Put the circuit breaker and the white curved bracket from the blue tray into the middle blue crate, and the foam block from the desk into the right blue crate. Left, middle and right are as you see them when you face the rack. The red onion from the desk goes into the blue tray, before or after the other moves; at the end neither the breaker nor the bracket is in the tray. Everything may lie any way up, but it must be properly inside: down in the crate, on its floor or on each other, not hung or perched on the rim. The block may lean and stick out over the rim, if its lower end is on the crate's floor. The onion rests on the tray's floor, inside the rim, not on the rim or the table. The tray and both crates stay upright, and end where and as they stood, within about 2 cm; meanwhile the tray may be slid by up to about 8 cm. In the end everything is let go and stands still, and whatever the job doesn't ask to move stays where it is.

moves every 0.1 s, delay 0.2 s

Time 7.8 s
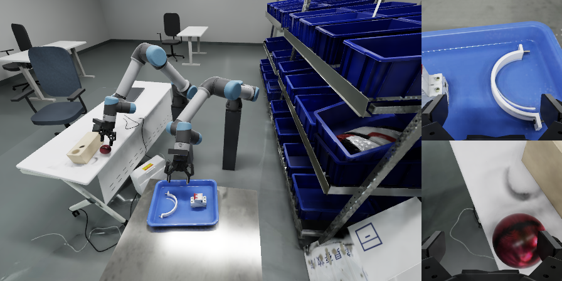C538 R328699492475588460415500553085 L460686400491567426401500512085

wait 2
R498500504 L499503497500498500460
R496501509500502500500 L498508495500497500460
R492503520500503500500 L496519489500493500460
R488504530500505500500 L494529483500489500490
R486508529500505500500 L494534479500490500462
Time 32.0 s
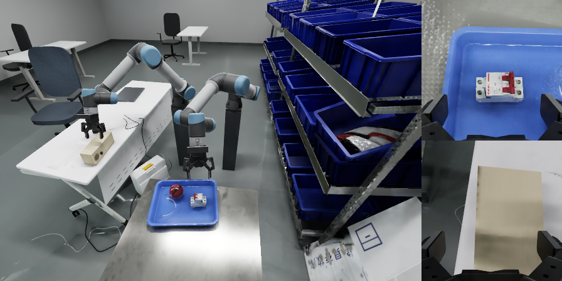C538 R311687491498591458400500506085 L486674396504583444400500494085

R491497499 L495503500
R495497500 L496503500
R497498500 L497502501
R498498500 L498502501
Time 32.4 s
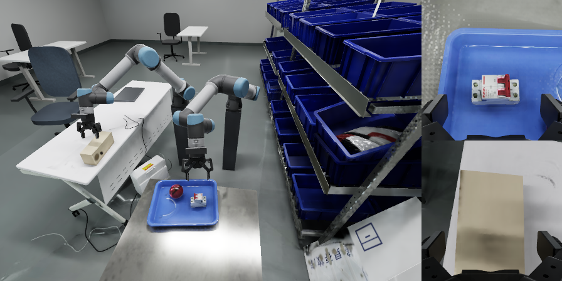C538 R307686491498591458400500506085 L485674396504583444400500494085

R498498500 L499501501
hold
hold
hold
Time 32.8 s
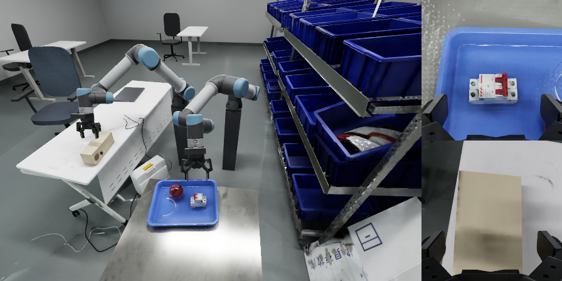C538 R306686491498591458400500506085 L485674396504583444400500494085

hold
hold
hold
hold
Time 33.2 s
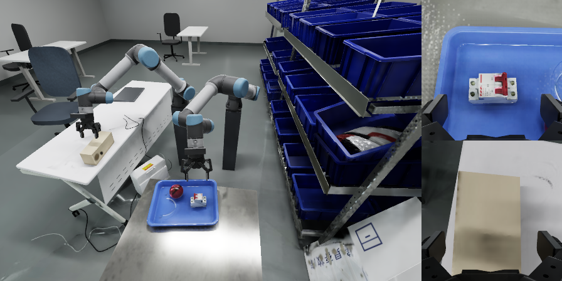C538 R306686491498591458400500506085 L485675396504583444400500494085

L500498499
L500498499
L500498499
R502504500500500502500 L501502497500499500487
R503507500501501504500 L501507495500499500487
R505515501501501507500 L502517490500499500487
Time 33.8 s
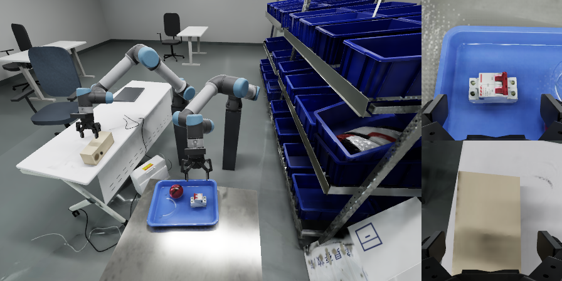C538 R306686491497591458400500506085 L485675396504583444400500494085

R508522501501502510500 L502527486
R508525501501502510500 L503533483500499500494
R508527501501502509500 L503536481
R506526501501502506500 L503537480
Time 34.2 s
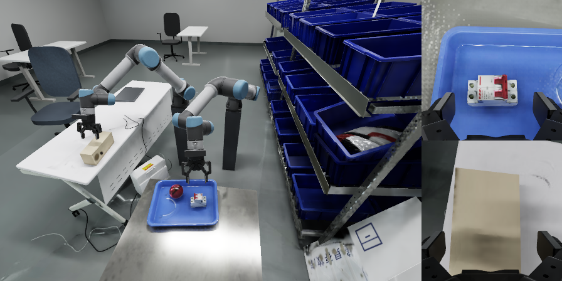C538 R307689491491590458400493507085 L485678393504583444400500493072

R505526501501501504500 L503537480
R504524500 L503532483
R504522500 L503527486
R504516500 L503520491
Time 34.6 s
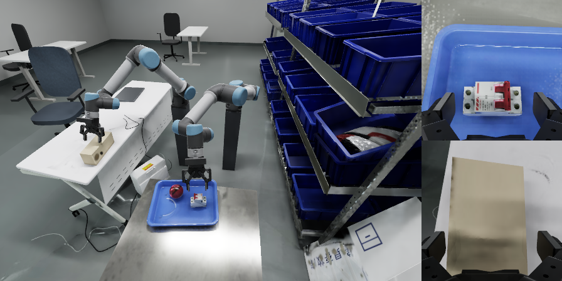C538 R307695491486590459401488508085 L485686389504583444400500493072

R504511500 L503514494
R502507500 L502509497500500500460
R500505500500500499500 L502506498500500500460
R499504500500500498500 L502504499500500500460
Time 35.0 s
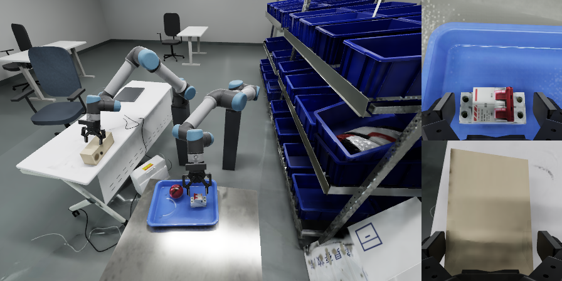C538 R308698491485590459401487508085 L485690387504583444400500493072

R498504500 L502503499
R498504500500500496500 L502502500500500500460
R497504500500500495500 L501501500500500500460
R497504500500500495500 L501501500500500500462
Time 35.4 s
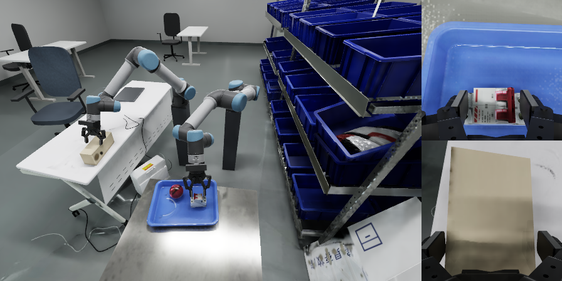C538 R307699491486590459401489508085 L485690386504583444400500493038

R497505501500500495500 L501501500501500499461
R497507501500500496500 L500501500501500499461
R498509502500500497500
R498510502
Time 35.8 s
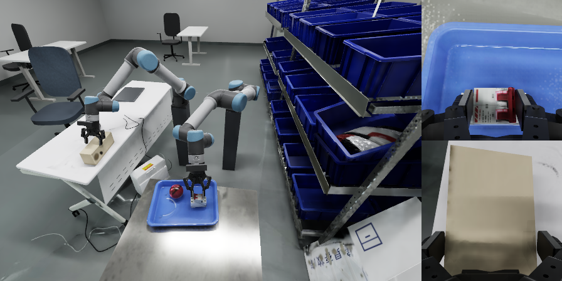C538 R307700491491591459401493508085 L486690386504583444400500493039

R499512503500500498500
R499510503
R499508503
R499506502
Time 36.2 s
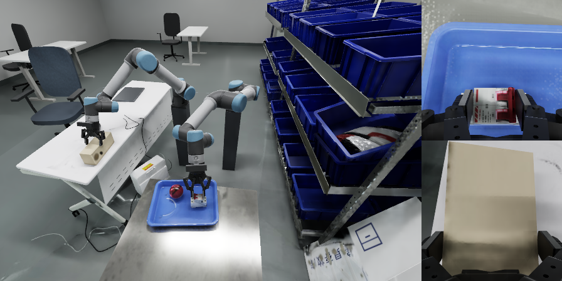C538 R307702492492591458400495508085 L486690386504583445400500493039

R499505502
R500504502
R500503502
R500502502
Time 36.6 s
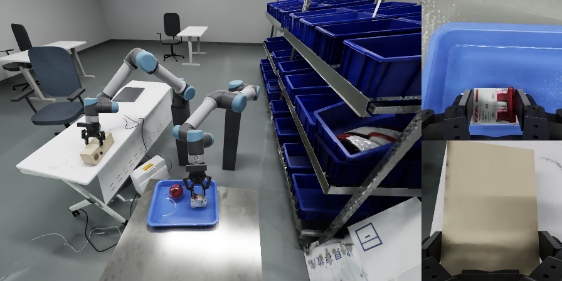C538 R307702492492591458400495508085 L486690386505583445400501493039

R500502501
hold
R500501501500500500460 L500494501
R500500501500500500460 L500487502
R500499501500500500460 L500466504
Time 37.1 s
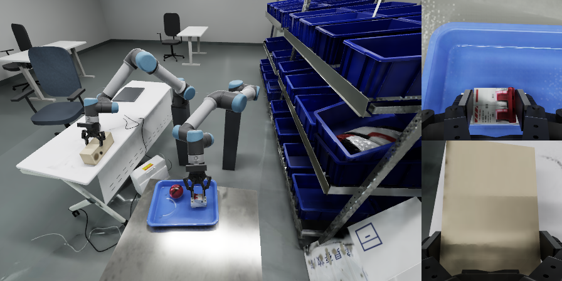C538 R306703492492591458400495508085 L486690386505583444400501493039

L499446505
R502489501500500500460 L501421508
R502483501500500500460 L503403510
R503462501500500500460 L512401518497500501490
